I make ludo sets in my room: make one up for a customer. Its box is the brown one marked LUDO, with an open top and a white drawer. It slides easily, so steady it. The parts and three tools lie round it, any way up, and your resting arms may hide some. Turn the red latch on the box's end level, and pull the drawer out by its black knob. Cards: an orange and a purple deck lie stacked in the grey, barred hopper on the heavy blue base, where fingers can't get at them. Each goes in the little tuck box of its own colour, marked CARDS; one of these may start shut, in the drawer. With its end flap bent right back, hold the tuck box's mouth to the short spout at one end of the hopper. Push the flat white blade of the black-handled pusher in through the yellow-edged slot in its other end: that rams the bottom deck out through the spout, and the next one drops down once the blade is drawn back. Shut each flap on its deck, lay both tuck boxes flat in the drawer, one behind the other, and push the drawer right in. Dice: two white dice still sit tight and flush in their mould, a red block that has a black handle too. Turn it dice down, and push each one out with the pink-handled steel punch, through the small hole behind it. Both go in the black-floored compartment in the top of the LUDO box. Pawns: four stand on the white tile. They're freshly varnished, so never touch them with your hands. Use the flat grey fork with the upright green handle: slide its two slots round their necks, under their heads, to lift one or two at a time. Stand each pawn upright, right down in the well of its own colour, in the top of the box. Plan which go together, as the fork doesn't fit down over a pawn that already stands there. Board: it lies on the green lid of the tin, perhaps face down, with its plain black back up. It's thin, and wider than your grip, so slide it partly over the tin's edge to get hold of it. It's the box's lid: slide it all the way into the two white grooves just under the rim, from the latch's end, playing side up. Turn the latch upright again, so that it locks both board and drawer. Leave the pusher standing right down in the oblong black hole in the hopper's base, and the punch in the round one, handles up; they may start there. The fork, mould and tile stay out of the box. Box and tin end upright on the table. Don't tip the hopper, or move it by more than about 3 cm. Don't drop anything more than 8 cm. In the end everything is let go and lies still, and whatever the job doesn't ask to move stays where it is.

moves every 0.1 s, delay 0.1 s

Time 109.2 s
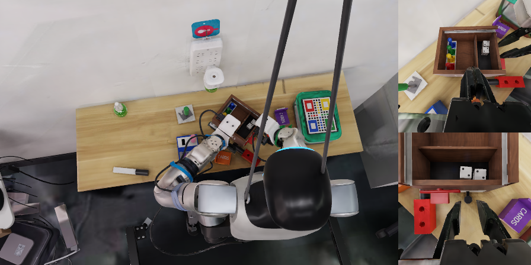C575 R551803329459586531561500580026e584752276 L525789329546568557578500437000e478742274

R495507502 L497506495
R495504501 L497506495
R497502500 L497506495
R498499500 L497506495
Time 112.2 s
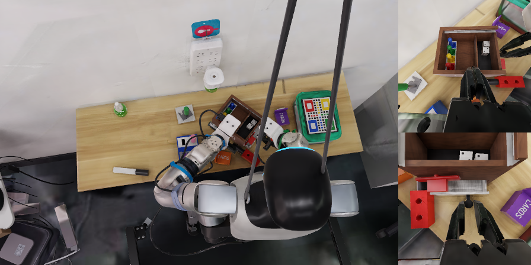C575 R557805324458585533561500579014e588753270 L525789329546568556577500437000e478742274

R518499485 L497506495
R517499486 L497506495
R518500486 L497506495
R520499485 L497506495
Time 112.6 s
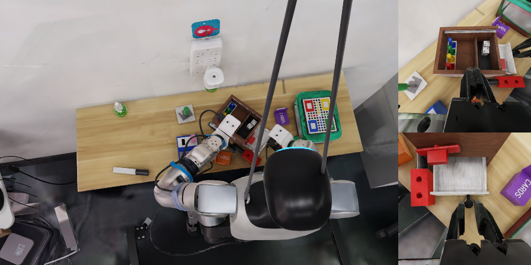C575 R564805319458585533561500579014e593752264 L525789329546568556577500437000e478742274

R513499490 L497506495
R511499491 L497506495
R510500492 L497506495
R510500492 L497506495
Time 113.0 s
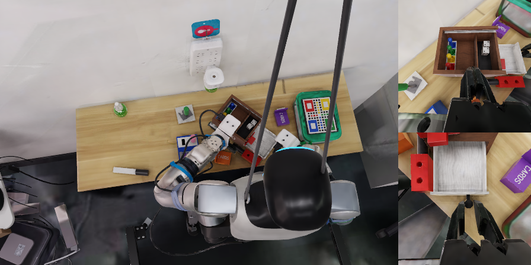C575 R567805316458585532561500579014e595751261 L525789329546568556577500437000e478742274

R509499493 L497506495
R509499493 L497506495
R509499493 L497506495
R509500493 L497506495
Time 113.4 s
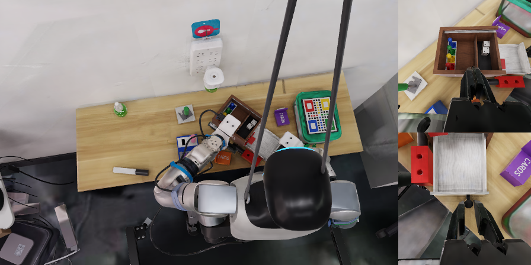C575 R570805314458585532561500579014e597750258 L525789329546568556577500437000e478742274

R507500494 L497506495
R505499496 L497506495
R503499497 L497506495
R502499498 L497506495
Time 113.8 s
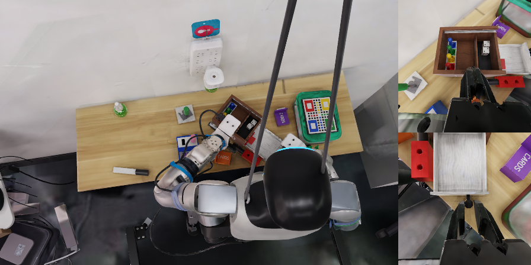C575 R571805313458585533561500579014e598749257 L525789329546568556577500437000e478742274

R502500498 L497506495
R502500498 L497506495
R502500498 L497506494
L497506495
L497506495
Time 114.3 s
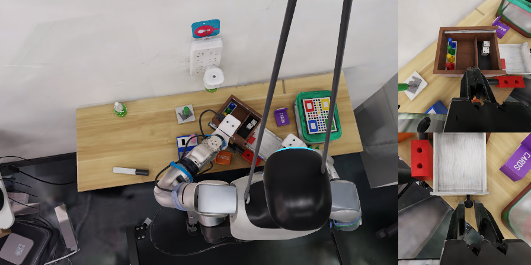C575 R572804312458585532561500579014e598749257 L525789329546568557577500437000e478742274

L497506495
L497506495
R500500500500500500514 L497506495
R500500500500500500514 L497506494
R500500501500500500512 L497506495
R501500502 L497506495
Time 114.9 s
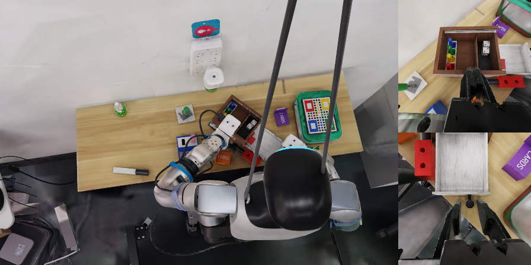C575 R572804312457585531561502579027e598749257 L525789329546568556577500437000e478742274

R501500502 L497506495
R501500502 L497506495
L497506495
L497506495
L497506495
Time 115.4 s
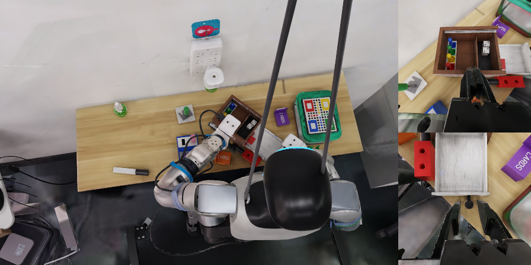C575 R572804312457585531561502579027e600748258 L525789329546568556577500437000e478742274

L497506495
L497506495
L497506495
L497506495
L497506495
L497506495
Re512494505 L497506495
Re524488512 L497506495
R498500498e530483518 L497506495
R493500497e527481521 L497506495
R496501496e527478525 L497506495
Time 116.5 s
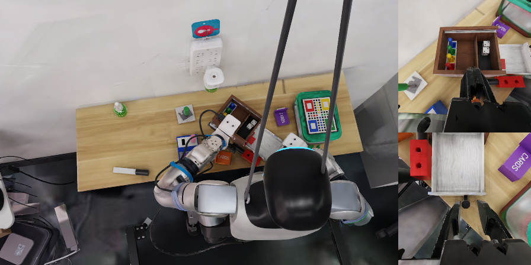C575 R572804313458585532560500580027e605745262 L525789329546568556577500437000e478742274

R501501496e526475529 L497506495
R505503495e523472532 L497506495
R509504496498503497500e519471534 L497506495
R511503498499504497500 L497506495
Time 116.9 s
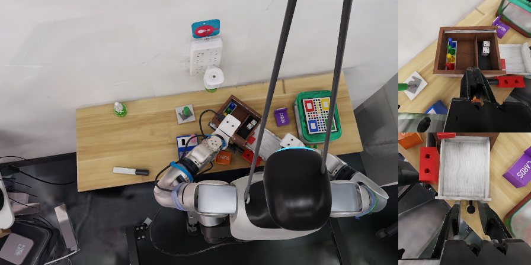C575 R569804312454584531557501582027e612739270 L525789329546568556577500437000e478742274

R511502499499504498500 L497506495
R512502500499504497500 L497506495
R511501502500502496500 L497506495
R508500504501502497500 L497506495
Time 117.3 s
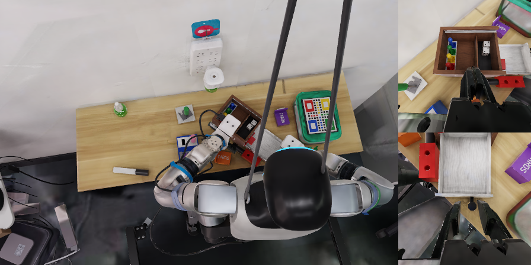C575 R570805311456584530560502580028e614736274 L525789329546568556577500437000e478742274

R504499504 L497506495
R502499503 L497506495
R502499502 L497506495
R502499501 L497506495
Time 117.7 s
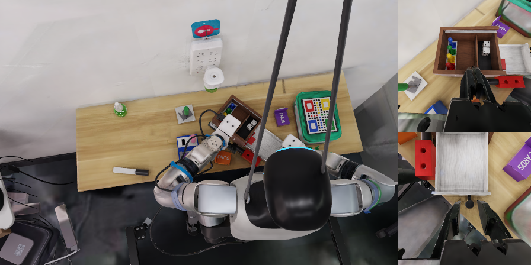C575 R571805311457585531560501580028e615735275 L525789329546568556577500437000e478742274

R501499502 L497506495
L497506495
L497506495
L497506495
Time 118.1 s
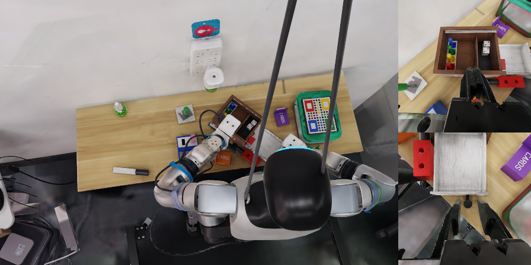C575 R572804312458585532561501580028e615734275 L525789329546568556577500437000e478742274

L497506495
R499500499500500500526 L498493496498499501536
R500500500500500500526 L499480498499500500536
R500491500500500500514 L489476493497491497527
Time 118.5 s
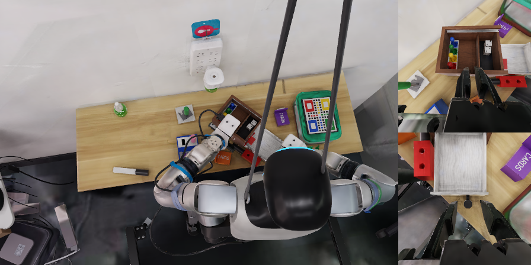C575 R571804312457585532561501580052e616734275 L524788328544572554578500437028e477742272

R500483499 L479473494497480495508
R492475498500498500500 L464479490495469494500
R485473498500496500500 L456485487493463494500
R469472493499491499500 L450488486493459494500
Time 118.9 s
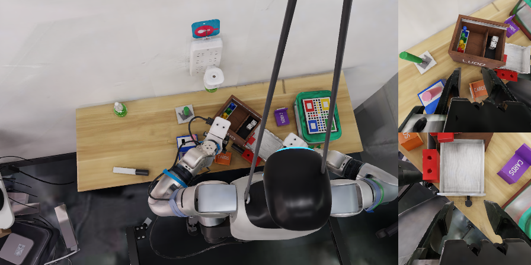C575 R569797312457585531559501581053e616732277 L512784322528576559593493465036e474740265

R459474489499488498500 L449487488493459494500
R451475485498485497500 L450489487493459494500
R451477482497485496500 L449490487493458494500
R449484483497484496500 L449497484492457494500
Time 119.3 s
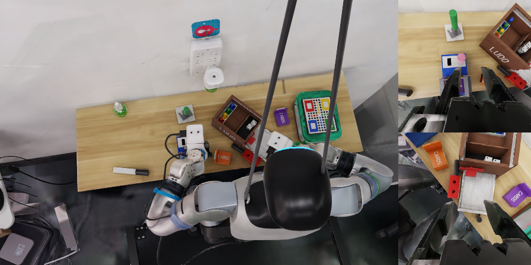C575 R552787309453585523545500589053e610735284 L494783314502583556598488515036e474738254

R451493486498484495500 L447502484492457494500
R454507491498485495500 L445512482491457495500
R457517493498486495500 L444518480491457495500
R467521497499490496500 L445522478490457495500
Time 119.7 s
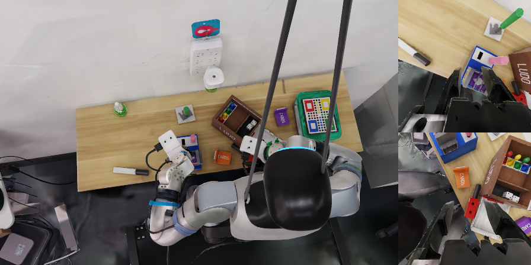C575 R536786306452587513529501596053e597740293 L479786309484589543582487556036e476739249

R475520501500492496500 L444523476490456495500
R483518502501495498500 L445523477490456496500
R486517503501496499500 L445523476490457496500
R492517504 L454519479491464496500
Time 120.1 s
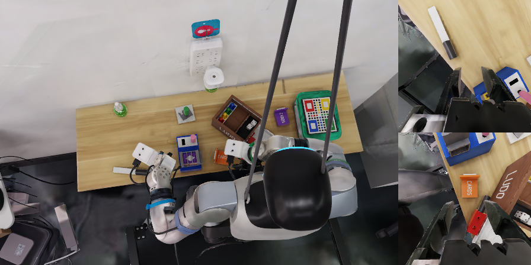C575 R527794305455589507520502598053e587741297 L459796300472595517538495592036e478741252

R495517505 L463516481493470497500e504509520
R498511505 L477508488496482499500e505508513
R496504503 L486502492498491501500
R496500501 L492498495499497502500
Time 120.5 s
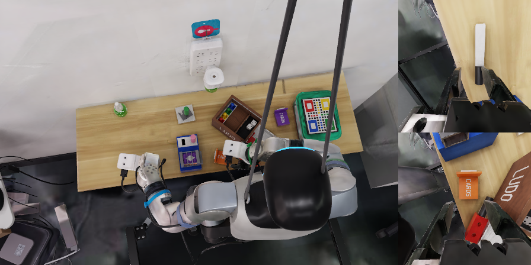C575 R527798306455589507519501598053e585741297 L451800296474596503515500599036e479744257

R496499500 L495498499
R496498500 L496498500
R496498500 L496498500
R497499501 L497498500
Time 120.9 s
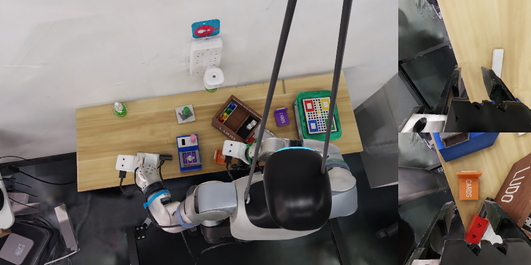C575 R526798306455589507519501598053e585741297 L451800296473596503514501599036e479744257

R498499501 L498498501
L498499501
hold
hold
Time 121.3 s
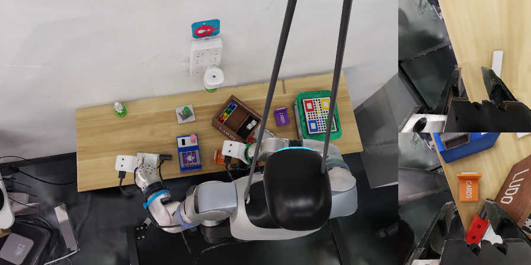C575 R526798306454589508518501598053e584742297 L450800296472596503513501599036e480744257

hold
R496508501 L510495507500500499500
R493517501 L521490514500499498500
R493520502 L531488521501499497500
R496518502 L532490521500499496500
R498512501 L523493514500499497500e516511512
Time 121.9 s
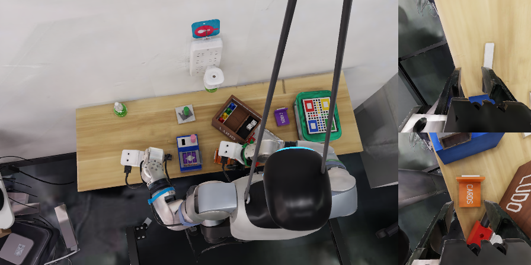C575 R523802307454589508518501598053e582742297 L456797300473596502512501599036e482746259

R498510500 L519498511e516510511
R498509500 L515501509500500499500
R497509499 L514501509500500499500
R499507499 L512501507
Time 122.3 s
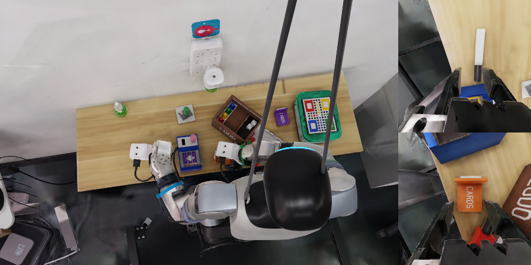C575 R522806307454589508518501598053e579743296 L463796305476597502510500599036e487749262

R500504499 L512502506
R501502499 L511502506
R501502498 L512502507
R500501498 L511501507500501499500
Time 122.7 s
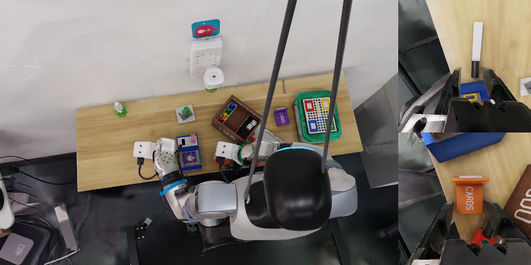C575 R522807307454589508519501598053e578743296 L466796306477597502509500600036e488750264

R501501498 L511501507e510504507
R501501498 L512502507500500498500e510504507
L508501505
L504501502
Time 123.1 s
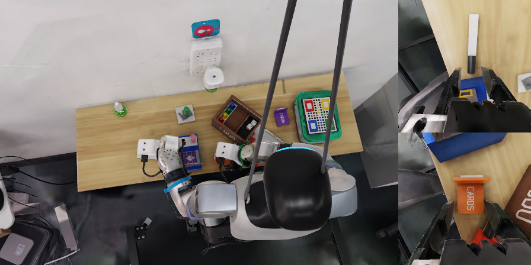C575 R522807307454589508519501598053e578743295 L469796308478598502509500600036e491751266

L505501501
L505501501
L505501502
L504501502
L503501502
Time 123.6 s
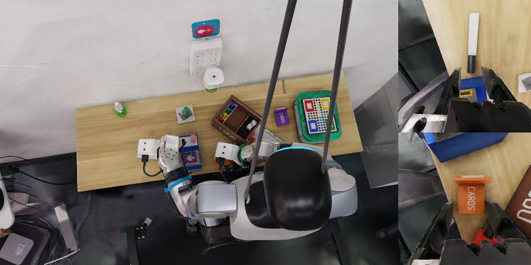C575 R521807307454589508518501598053e579744295 L469797308478598502509500600036e491751266

L503501501
L502500501
hold
hold
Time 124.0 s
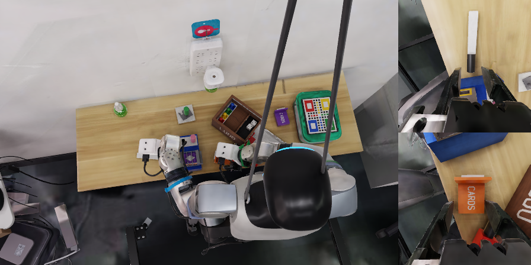C575 R522807307454589508518501598053e579744295 L470797309479598502509500600036e491751266

hold
R500500501500500501460 L498507501500501500500
R500500500500500501460 L495513501501502500500
R499500500500500501460 L493517500
R499500500500500500460 L494511499
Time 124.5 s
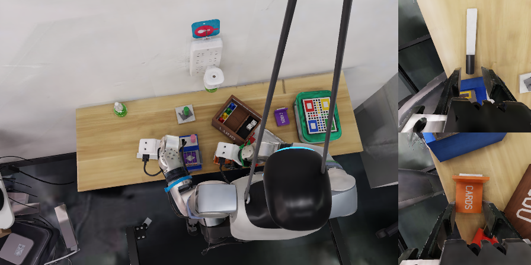C575 R522807307454588508519501598043e579744295 L469799309479598503510499599036e491751266

R499500500500500500460 L496509499
L496508500
L495509499
L495509499
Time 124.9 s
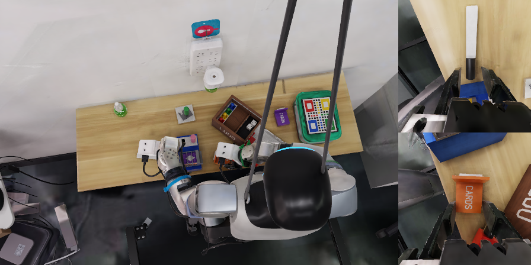C575 R522807307454588508519501598043e579744295 L468803309479598503511499599036e490751267

L495509499
L495508499
L495506499
L496503499
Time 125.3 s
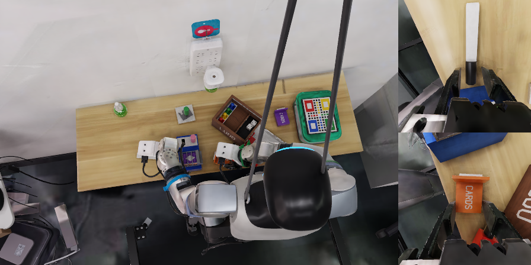C575 R522807307454588508519501598043e579744295 L468806309479598503511499599036e490750268

L497501499
L498500499
L498500499
L497500499
L498500499
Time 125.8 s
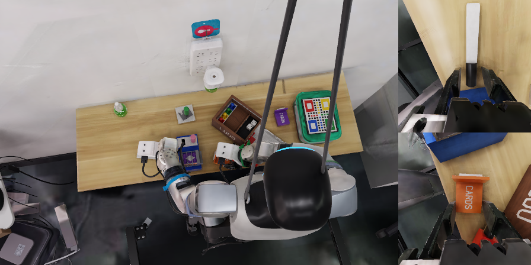C575 R522807307454588508519501598043e579744295 L467806309479598503511500599036e490750268

hold
hold
hold
R500490500 L499500500500501501465
R500481499 L500500500500501501465
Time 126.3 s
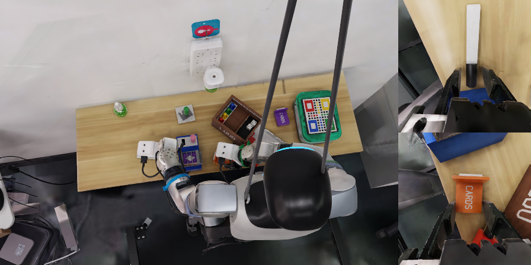C575 R522807307454589508518501598043e579743296 L467806309479598503511500599022e490750268

R497476499500497500490 L500500499500500500478
R495477500500494501490 L500500499500500500482
R495484501500491500490 L500500500500500500482
R495490501499489500490 L500500500500500500482
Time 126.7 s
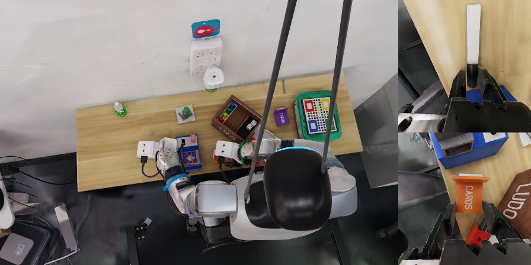C575 R520799308454588506512499599043e579741299 L467806309478598503512500599020e490750268

R494494500499488500490
R493495501499489501490
R493495502500489501490
R494495503501488500490
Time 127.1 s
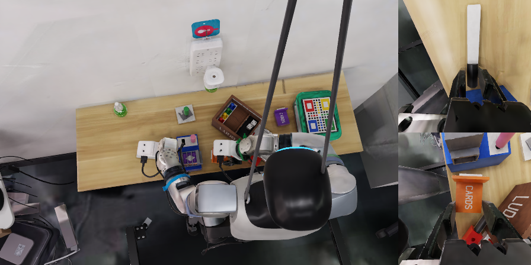C575 R519797308453589498498501600043e577737302 L467806309478598503512500599020e490750268

R493496503501489500490
R493496503501490500490
R492498503500493501490
R492499503501495501490
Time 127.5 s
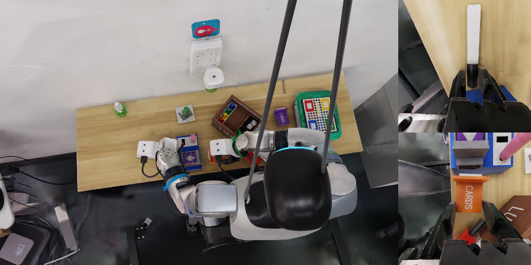C575 R516796308454589492486501599043e574735304 L467806309478598503512500599020e490750268

R492500502
R492500503501498500490
R494499503
R497499504
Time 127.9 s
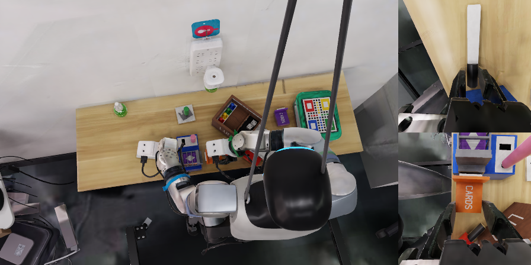C575 R514797308454588491483501599043e572734304 L467806309478598503512500599020e490750268

R500499503
R499498503
R499498503
R499498503
R499499502
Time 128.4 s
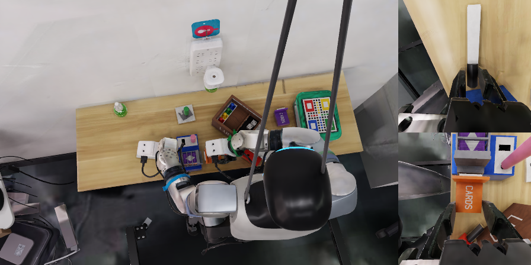C575 R514797308455589491483501598043e571734304 L467806309478598503512500599020e489750268

R500499502
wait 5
L496489499500506500490
L492477499500512500490
L490476500500524500490
L490482501501533500490
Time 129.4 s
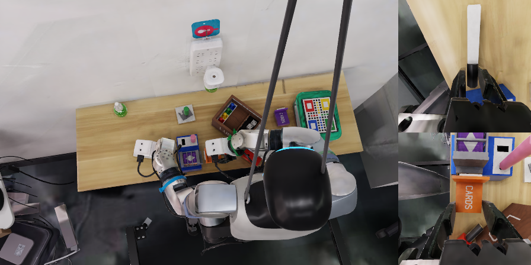C575 R513797308454588491483501599043e571734304 L463801308477597505524501597020e485748266

L492489499500541499490
L494492499500544498490
L495495497499545498490
L495497493498545499490
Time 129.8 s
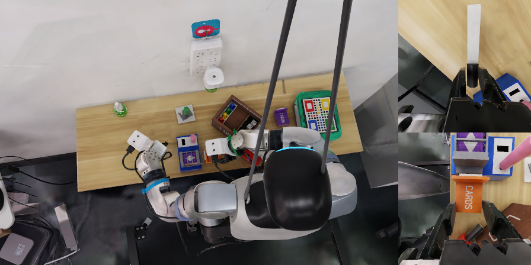C575 R513797308454588491483501599043e571734304 L459796309481597517564499577020e476742264

L493498491498545500490
L493498492498545501490
L493499492499544501490
L493499493500544501490
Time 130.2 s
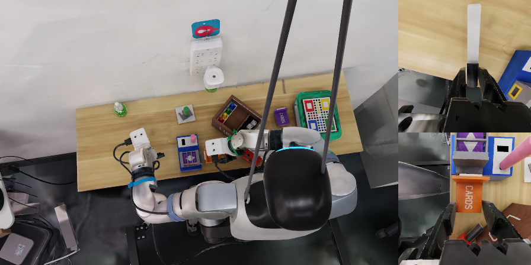C575 R513797308454588491483501599043e571734304 L456795307492597524595500532020e467731263

L493499493500545501490
L494500493500545501490
L493501492500545502490
L493502490500545502490
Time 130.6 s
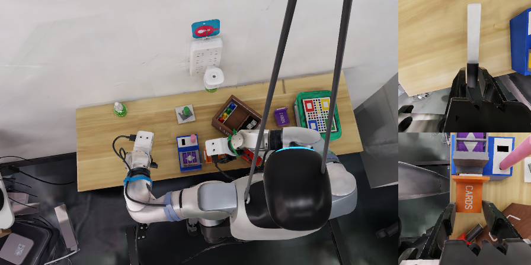C575 R513797308454588491483501599043e571734304 L454795304508597524596500471020e464723263

L493501491501544502490
L493501491501543502490
L493499494501534503490
L493499495501526503490
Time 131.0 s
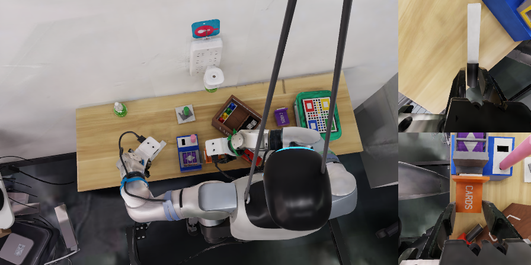C575 R513797308454588491483501599043e571734304 L454796302519596519569501428020e463722264

L496500495500521502490
L495499497501519502490
L498500496500518501490
L497500496500517501490
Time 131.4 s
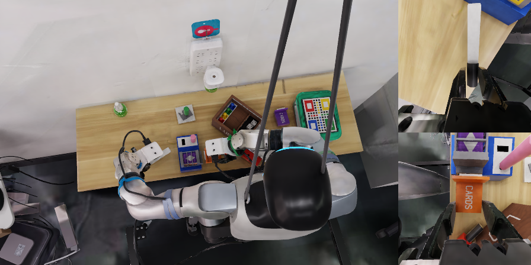C575 R513797308454588491483501599043e571734304 L454796301522596515551502414020e463723265

L498500496500517501490
L499500496500517501490
L499500496500516501490
L499501496500516501490
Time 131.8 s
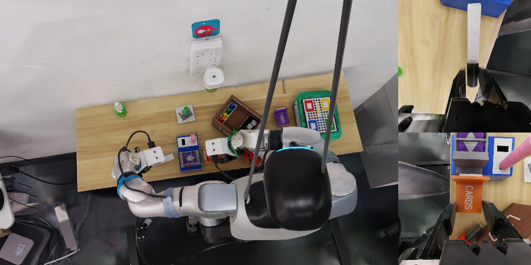C575 R513797308454588491483501599043e571734304 L455796300525596509529502404020e464724267

L498501497500510501490
L496500498500504501490
L496499499
L496499501
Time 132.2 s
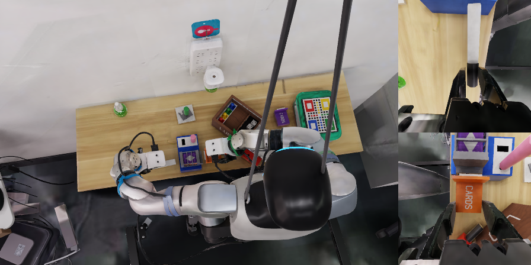C575 R513797308454588491483501599043e571734304 L456796298525597506519502402020e464725268

L496499501
L495499501
L497499501
L498499501
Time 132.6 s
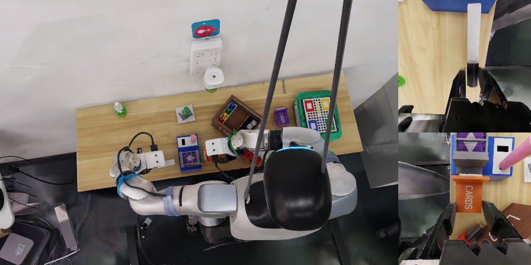C575 R513797308454588491483501599043e571734304 L455796298525597506519502402020e464725268

hold
hold
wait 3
R498500500 L504501500
R497500499 L507501501
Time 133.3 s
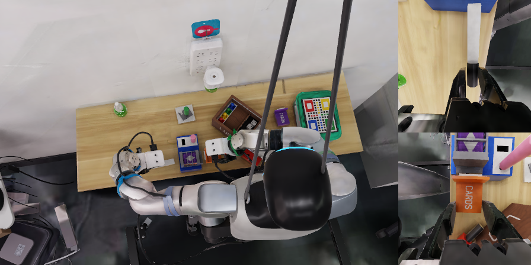C575 R513797308454588492483501598043e571734304 L455796298524597507520502402020e464725268

R496500499 L508501502
R495500498500499499490 L507500504501501500490
R496500499 L507500503
R497500499 L507500502
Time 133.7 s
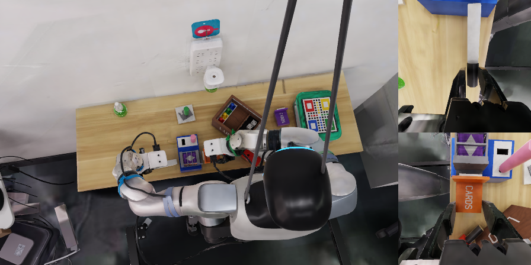C575 R512796308454589492482500598043e570734304 L458797299525597507519502402020e464724267

R499501499 L504500501
L502499502
hold
hold
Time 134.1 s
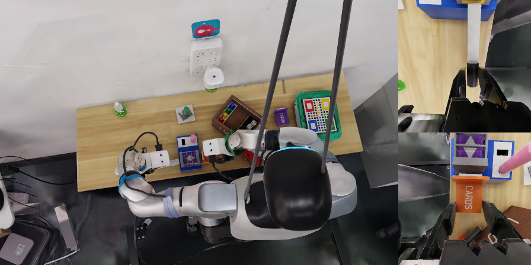C575 R512796308455589492482500598043e569734304 L459797299525597506519502402020e464724267

R499500498
hold
hold
hold
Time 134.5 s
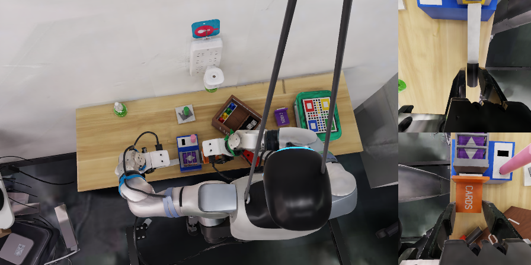C575 R511796308455589491482501598043e569734304 L459797299525597506519502402020e464724267

hold
R499501499 L501500500
R498501499 L502501500499500500490
L503501500
L504501500498500499490
